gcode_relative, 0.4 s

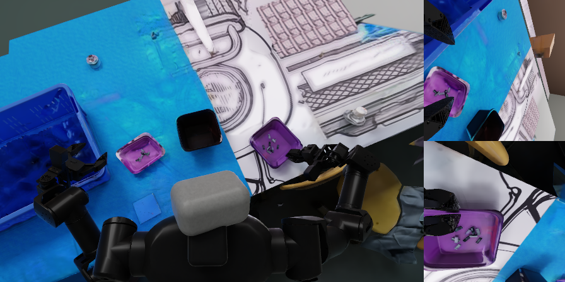R 372 -358 40, 21 52 -83, 64 56 52, 3. L 373 431 235, 74 -34 -58, -40 -92 3, 92. Camera 41 -13 1323, 31 0 -95, -2 -100 -1

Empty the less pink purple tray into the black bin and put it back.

T1 G91 G1 X18.7 Y41.0 Z65.5 A-3.5 B-0.5 C2.8 S0.0
